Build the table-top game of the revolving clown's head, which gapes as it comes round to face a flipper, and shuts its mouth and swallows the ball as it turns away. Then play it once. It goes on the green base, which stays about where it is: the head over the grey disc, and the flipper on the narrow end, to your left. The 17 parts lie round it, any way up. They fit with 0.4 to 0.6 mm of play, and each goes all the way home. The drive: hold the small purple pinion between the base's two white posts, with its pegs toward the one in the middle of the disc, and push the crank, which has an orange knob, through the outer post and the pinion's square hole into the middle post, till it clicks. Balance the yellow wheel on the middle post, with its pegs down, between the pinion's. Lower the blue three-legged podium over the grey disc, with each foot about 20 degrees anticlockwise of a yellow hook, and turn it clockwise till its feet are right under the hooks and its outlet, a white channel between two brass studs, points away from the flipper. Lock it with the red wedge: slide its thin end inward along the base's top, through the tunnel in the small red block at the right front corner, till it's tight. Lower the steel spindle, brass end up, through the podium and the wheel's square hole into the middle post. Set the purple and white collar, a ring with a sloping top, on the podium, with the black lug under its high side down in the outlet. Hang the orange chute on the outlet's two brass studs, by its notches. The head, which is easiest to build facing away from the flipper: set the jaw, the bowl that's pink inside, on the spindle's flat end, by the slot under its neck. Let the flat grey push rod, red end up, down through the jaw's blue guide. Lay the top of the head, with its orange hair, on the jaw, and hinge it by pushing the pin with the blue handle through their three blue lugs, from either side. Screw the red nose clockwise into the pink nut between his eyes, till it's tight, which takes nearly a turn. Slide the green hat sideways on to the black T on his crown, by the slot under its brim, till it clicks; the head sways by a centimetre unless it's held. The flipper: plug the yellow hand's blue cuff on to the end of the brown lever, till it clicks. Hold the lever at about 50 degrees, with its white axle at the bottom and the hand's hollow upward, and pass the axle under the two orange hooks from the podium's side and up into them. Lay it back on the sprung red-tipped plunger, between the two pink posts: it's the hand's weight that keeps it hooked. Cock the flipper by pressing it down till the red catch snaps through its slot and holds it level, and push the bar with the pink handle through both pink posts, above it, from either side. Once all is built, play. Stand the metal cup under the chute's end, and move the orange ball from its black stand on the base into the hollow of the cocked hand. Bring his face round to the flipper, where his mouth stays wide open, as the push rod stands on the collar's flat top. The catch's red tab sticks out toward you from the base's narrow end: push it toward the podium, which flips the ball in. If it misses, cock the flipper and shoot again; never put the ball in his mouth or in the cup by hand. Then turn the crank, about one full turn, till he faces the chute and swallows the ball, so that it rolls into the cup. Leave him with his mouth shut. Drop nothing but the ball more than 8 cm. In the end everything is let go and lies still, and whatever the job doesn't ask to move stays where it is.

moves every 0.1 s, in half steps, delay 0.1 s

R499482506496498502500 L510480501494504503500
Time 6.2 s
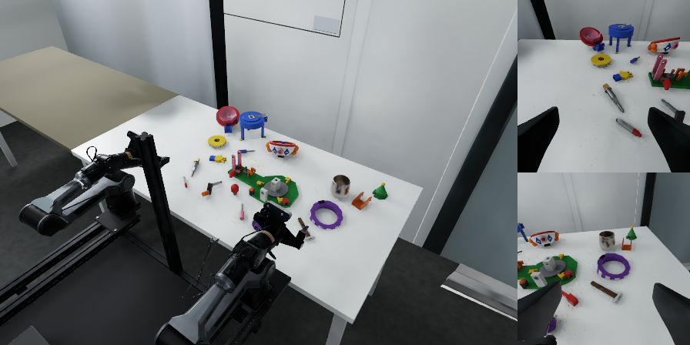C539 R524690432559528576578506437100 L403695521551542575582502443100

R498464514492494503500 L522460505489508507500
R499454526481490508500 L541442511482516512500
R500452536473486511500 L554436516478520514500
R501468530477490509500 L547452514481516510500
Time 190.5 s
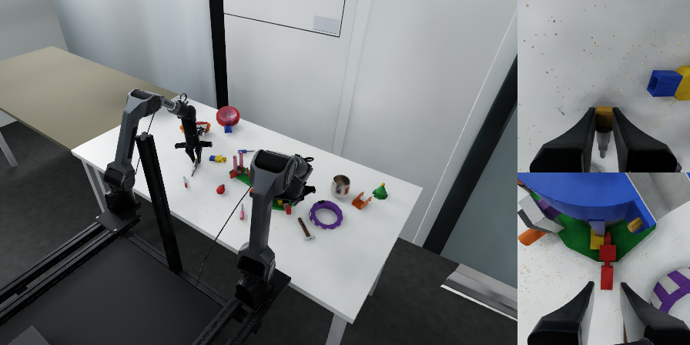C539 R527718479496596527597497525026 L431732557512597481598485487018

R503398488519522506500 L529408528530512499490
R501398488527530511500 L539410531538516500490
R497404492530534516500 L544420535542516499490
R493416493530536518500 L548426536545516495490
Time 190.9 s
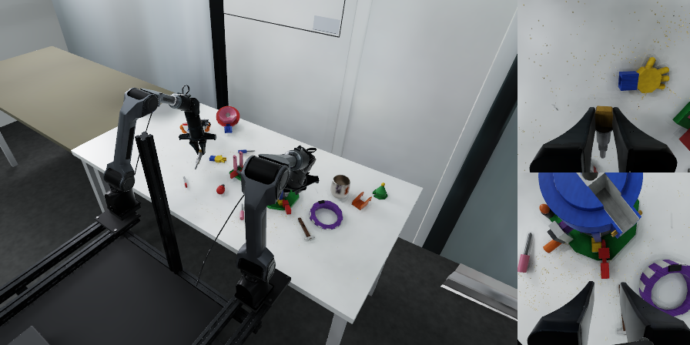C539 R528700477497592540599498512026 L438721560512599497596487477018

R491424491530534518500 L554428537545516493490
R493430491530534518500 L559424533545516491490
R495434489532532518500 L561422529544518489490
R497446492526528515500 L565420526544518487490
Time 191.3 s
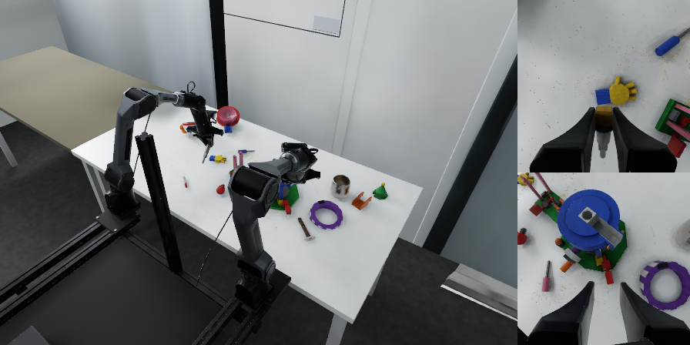C539 R526687476499583556600506494026 L448713565517597517593490464018

R499458494523524511500 L566418524544518485490
R502476498515516508500 L546434519532512488490
R504490500509510505500 L547432514530512485490
R506498501504506502500 L553430508532514486490
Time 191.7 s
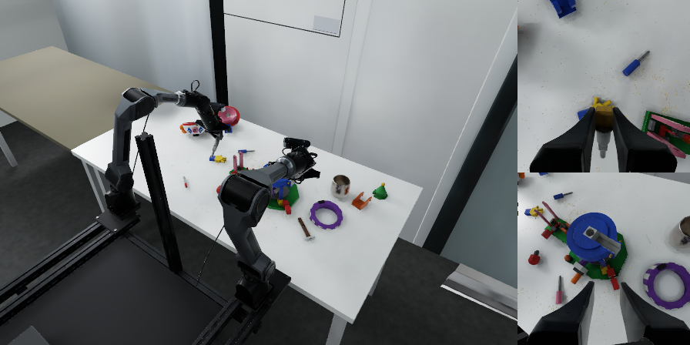C539 R526682475500578563598511486026 L458706567526591531588491453018

R506500501 L546436505528512487490
R506500501 L552434500528514485490
R506500501 L557430497530516483490
R504500500 L549438498526514485490
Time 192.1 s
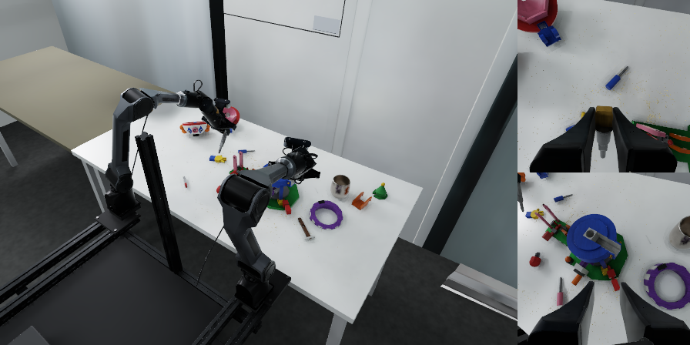C539 R526682475500577563598511486026 L467699566536584541583492444018

L552434490526516483490
L556434484526518483490
L548438485524516485490
L553436480524516483490
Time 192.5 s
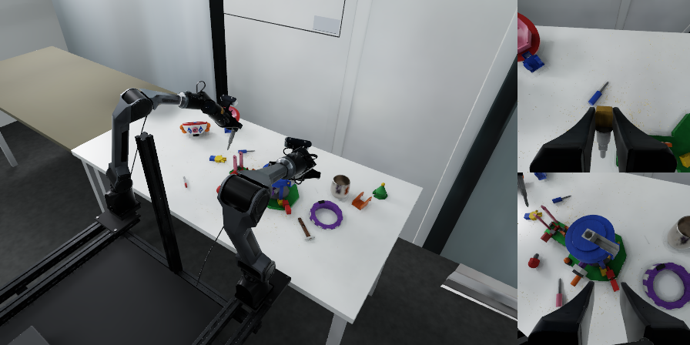C539 R526682475501577564598511485026 L477692563546576546576493435018

L555436474524518481490
L551440476522518482490
L554438468522520480490
L557438460520522480490
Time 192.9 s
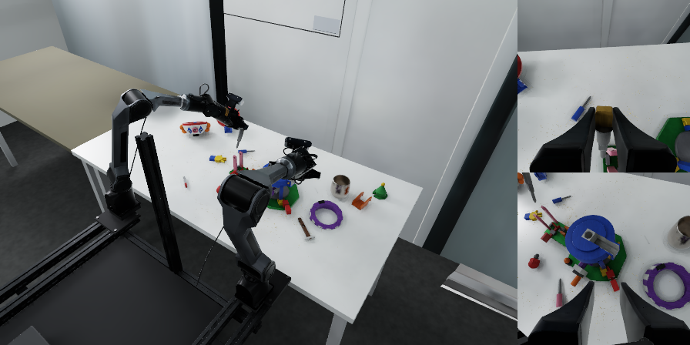C539 R526682475501577564598512485026 L486687559557567547568494427018

L551440462518520480490
L551440456518522480490
L552442450520524480490
L550444451518524480490
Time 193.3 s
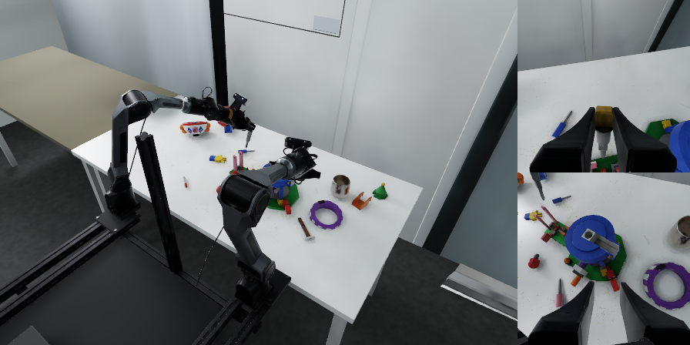C539 R526682475501577564598512485026 L496683551568559544558495418018

L551444445516524480490
L549446439514526480490
L545450439514524482490
L544454435512526481490
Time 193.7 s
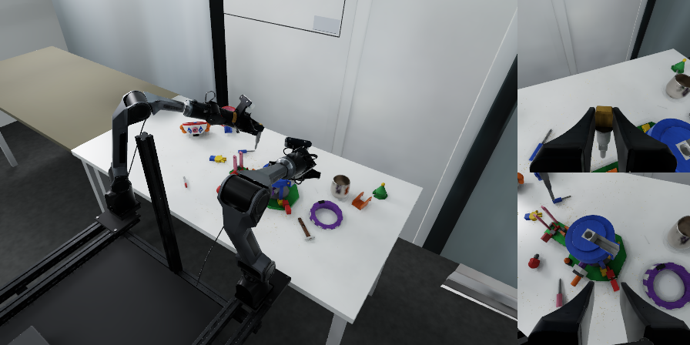C539 R526682475501577564598512485026 L504679541578550537545496411018

L542456430510526479490
L538460432510526481490
L537462426508528481490
L535466422508530483490
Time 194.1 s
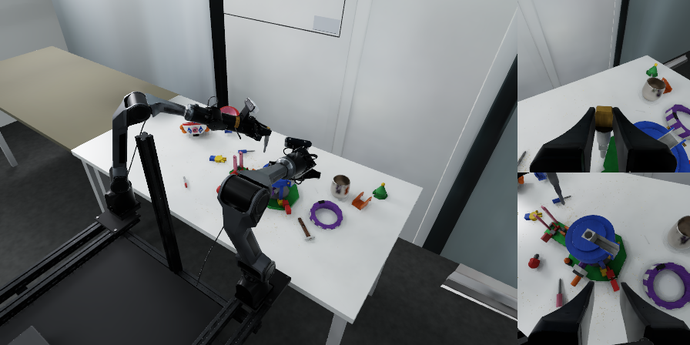C539 R526682475501577564598512485026 L511675529587541528532497405018

L533472423508528483490
L527478427506526485490
L522484434506524487490
L517484444504520486490
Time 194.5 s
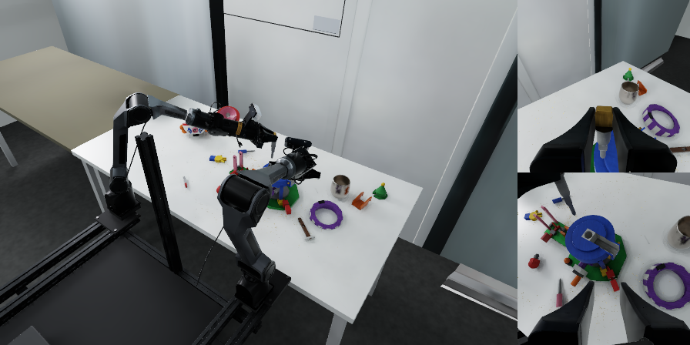C539 R526682475501577564598512485026 L516675517593535515517497401018

L514484453505516489490
L510482463505514491490
L507480479503508492490
L504486486501506492490
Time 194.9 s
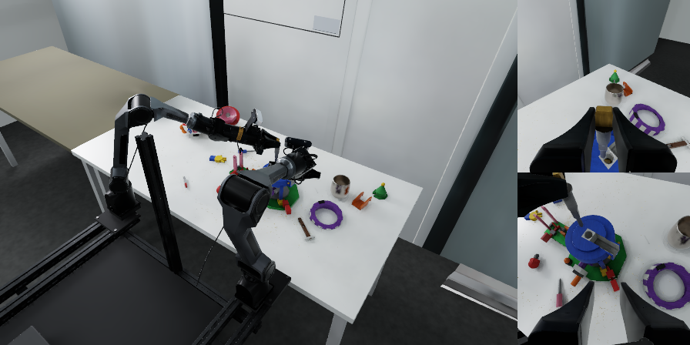C539 R526682475501577564598512485026 L518675510595531508509499400018

L501494490503504494490
L501498492503504494490
L501498492503502494490
L503496492501502492490
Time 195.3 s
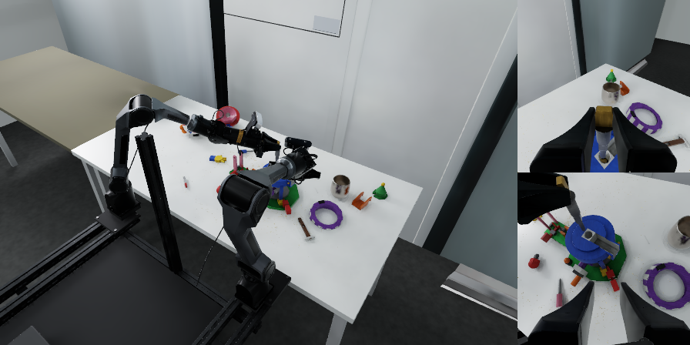C539 R526682475501577564598512485026 L518678508595531506507499400018

L503494492501502492490
L502488496501502492490
L502482498501502494490
L502478500
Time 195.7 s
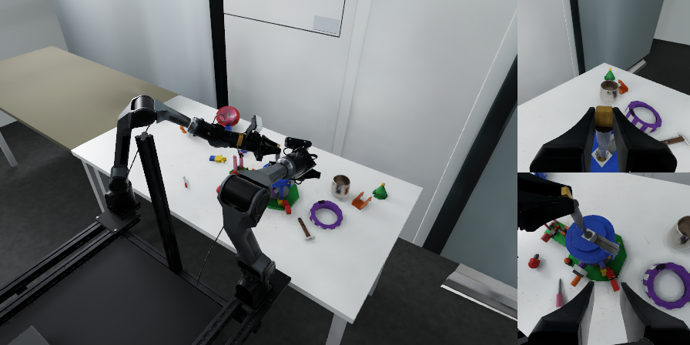C539 R526682475501577564598512485026 L519680507595530506506499400018

L500478500
L500478500
L502478500
L500480500
L500482502
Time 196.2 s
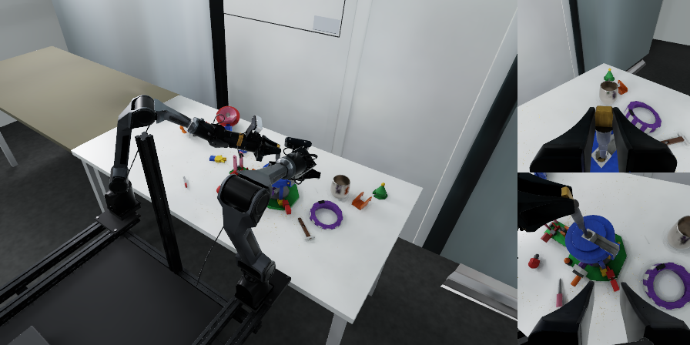C539 R526682475501577564598512485026 L519680507595530505505499400018

L500482502
L500484502
L502490502
L502494502
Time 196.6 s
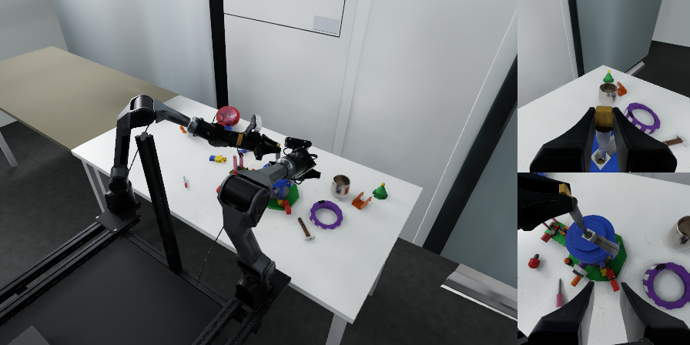C539 R526682475501577564598512485026 L519678507596529505505499400018

L502496502
hold
hold
hold
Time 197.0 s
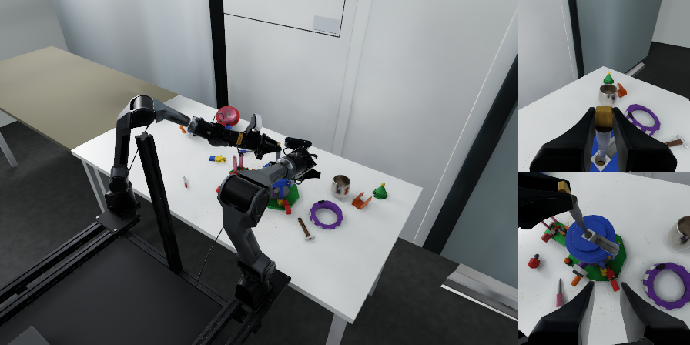C539 R526682475501577564598512485026 L519677507596528505505500400018

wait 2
L500508504
L499516508500498500490
L499524508
L499532506
L499544506
L498550504
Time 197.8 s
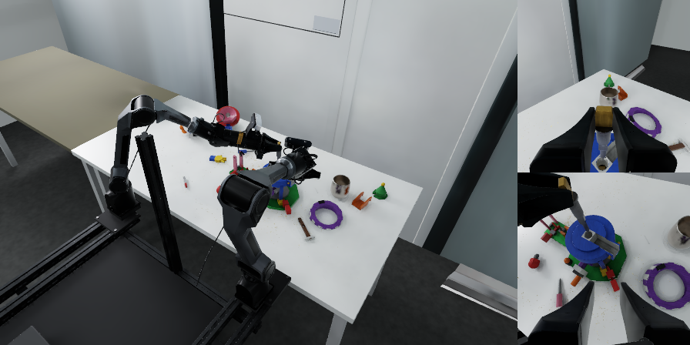C539 R526682475501577564598512485026 L519678508597526505505500400018

L496548502
L496538502
L496534502
L498536502
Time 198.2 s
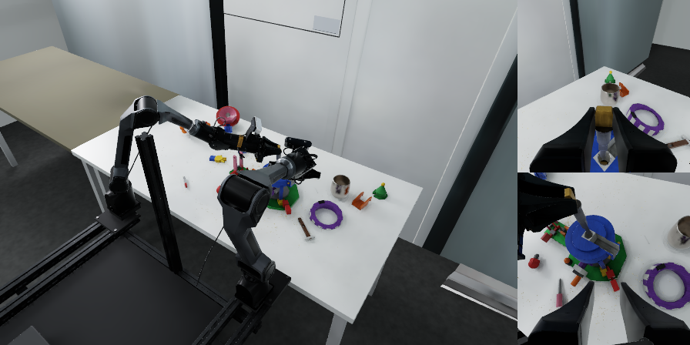C539 R526682475501577564598512485026 L519681508596526505506500400018

L498538502
L496540502
L496536502
L496528502
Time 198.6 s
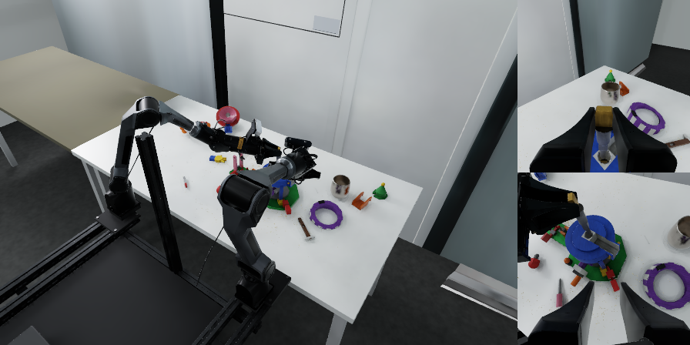C539 R526682475501577564598512485026 L519684508596526505506500400018

L496524502
L496522502
L496524500
L496522502
L496520502
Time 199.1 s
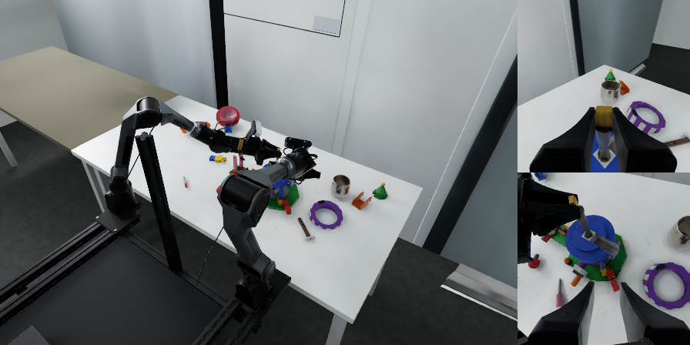C539 R526682475501577564598512485026 L519685509596527506506499400018

L498512500
L498506500
hold
hold
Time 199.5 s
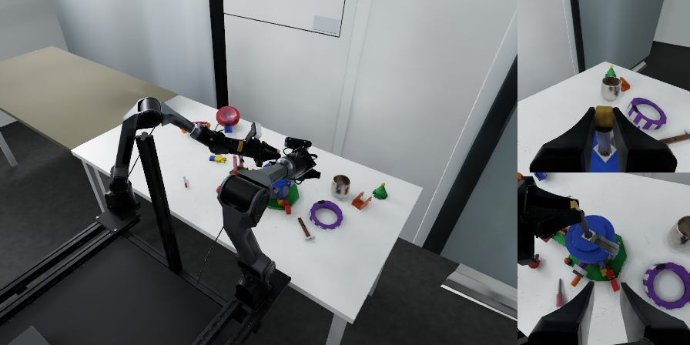C539 R526682475501577564598512485026 L519687509596528506506499400018

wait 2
L502510496
L503520492500498498490
L503526492
L503528490
L503524490
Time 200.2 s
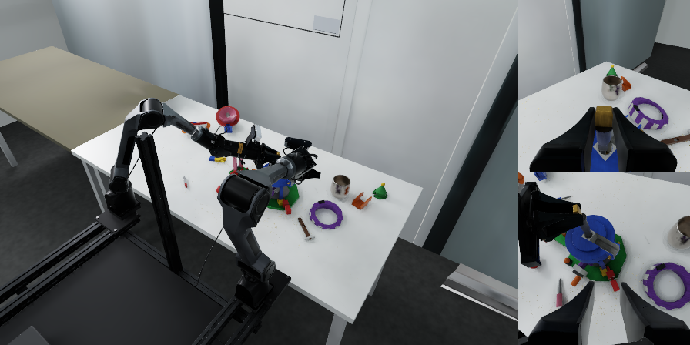C539 R526682475501577564598512485026 L519690508596526507507499400018

L501522494
L500522496
L501518494
L501518494
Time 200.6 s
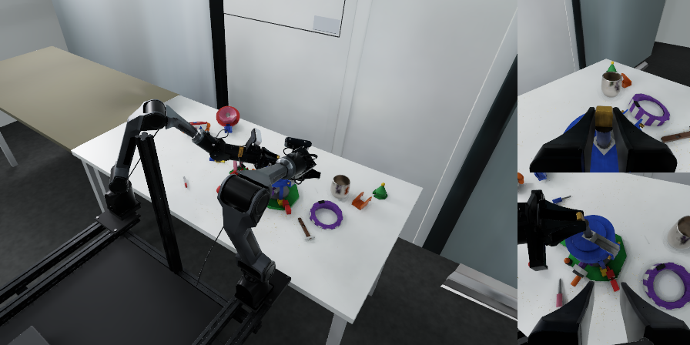C539 R526682475501577564598512485026 L519693508596527507508499400018

L501514494
L501508494
L500506496
L500506496
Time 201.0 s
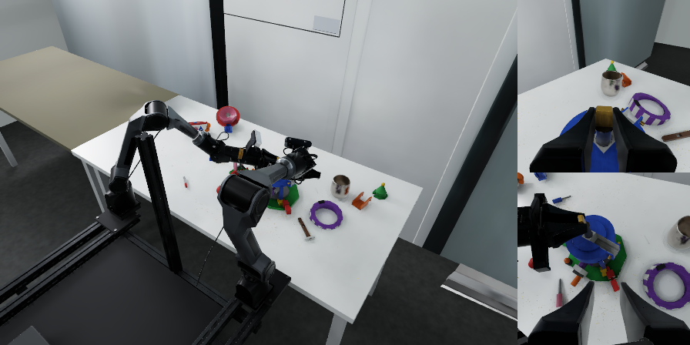C539 R526682475501577564598512485026 L519694508596526507507499400018

L500506496
L500506496
L500506496
L500504496
hold
L500498496
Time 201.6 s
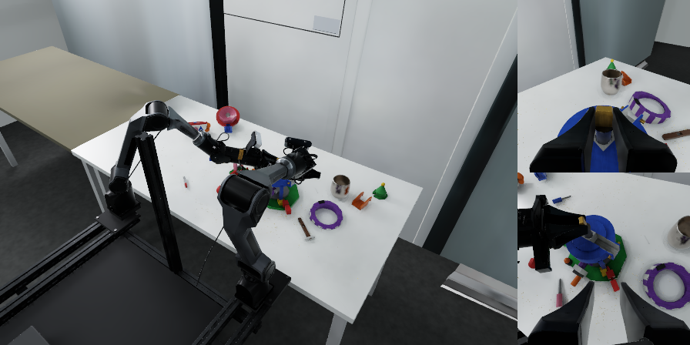C539 R526682475501577564598512485026 L519695508596527507507499400018

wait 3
L500510498500498498490
L500520498
L502520498
L502522500
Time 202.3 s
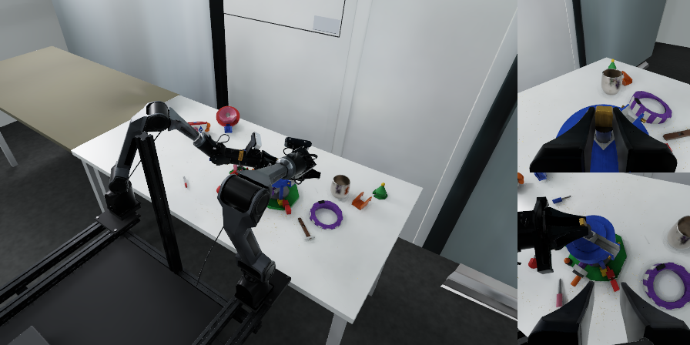C539 R526682475501577564598512485026 L519696508596526508508500400018

L502526498
L500528498
L498534498
L498528500
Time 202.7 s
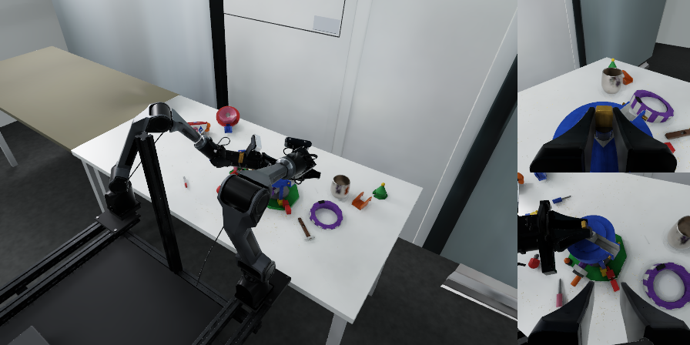C539 R526682475501577564598512485026 L519699508596526508508500400018

L498524500
L498518500
L498512500
L498510498
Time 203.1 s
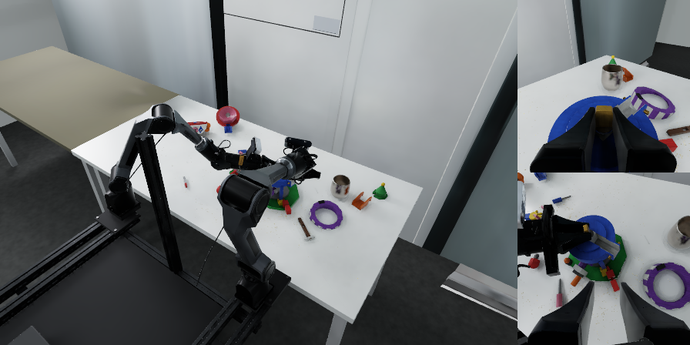C539 R526682475501577564598512485026 L519701508596526508508500400018

L498508500
L498508500
L498506500
L500506500
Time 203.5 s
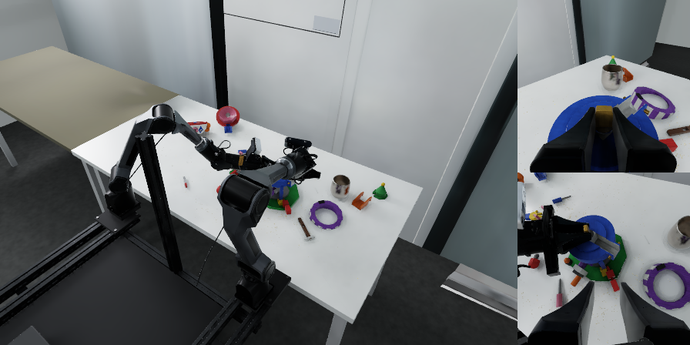C539 R526682475501577564598512485026 L519701508596525508508500400018

L500506500
L500506498
L500506498
L500506500
L500506500
L500504500
L500504500
L500504500
L500504500
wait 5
L500492500502502496490
L500480502505506493490
L500482504505504493490
L500484504505504495490
L500482502505502495490
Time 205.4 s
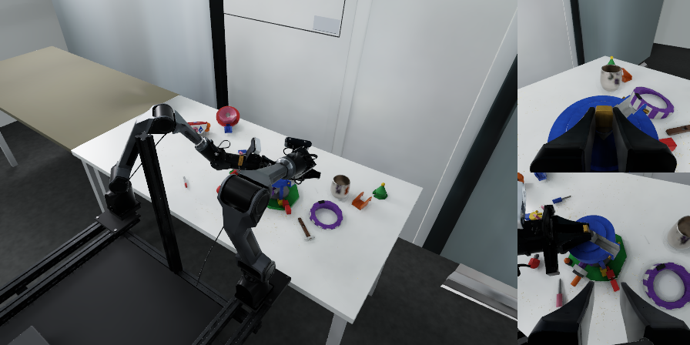C539 R526682475501577564598512485026 L519701508597525506506500400018

L500484504503500494490
L500484504503500494490
L500482504505500495490
L500484502505500495490
L502484504
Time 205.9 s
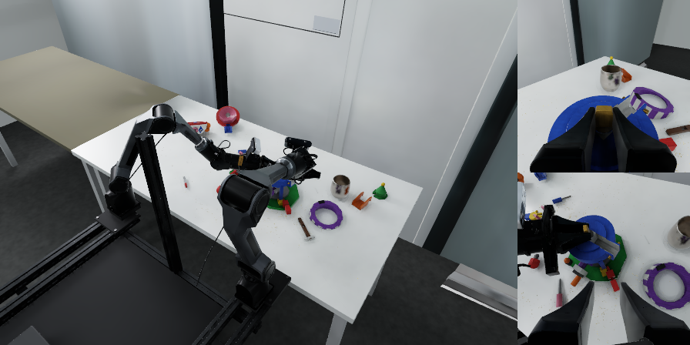C539 R526682475501577564598512485026 L519701508597524506506500400018

L502486502
L502486502
L502488502
L502488502
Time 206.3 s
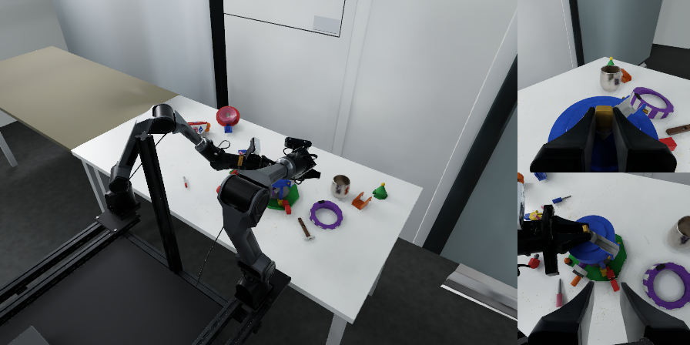C539 R526682475501577564598512485026 L519701508597524506506501400018

L502490502
L502490502
L502490502
L502490502
L502492502
L502492502
L502492502
L502492502
L502492502
L502494500
L502494500
L500494500
L500494500
L502494500
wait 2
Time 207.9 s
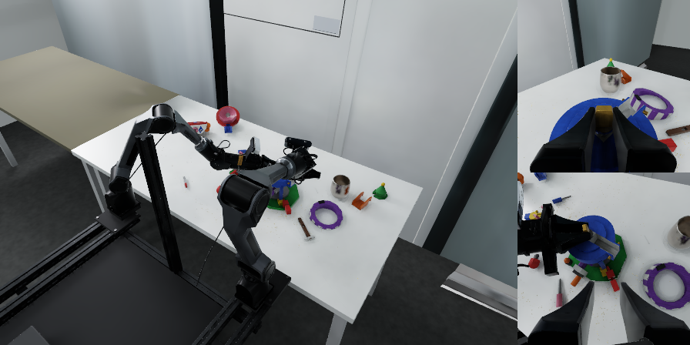C539 R526682475501577564598512485026 L519700507597523506506502400018

hold
L500506502498502502490
L500512502500504504490
L500516498500506504490
L500514500500506504490
L500514498
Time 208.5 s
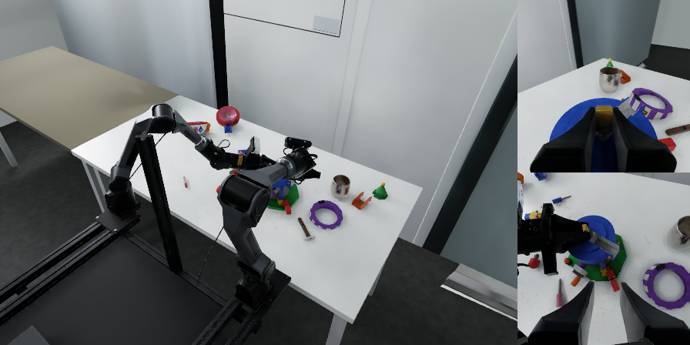C539 R526682475501577564598512485026 L519700507597523504504502400018

L500514500
L500516500
L500516500
L500516500
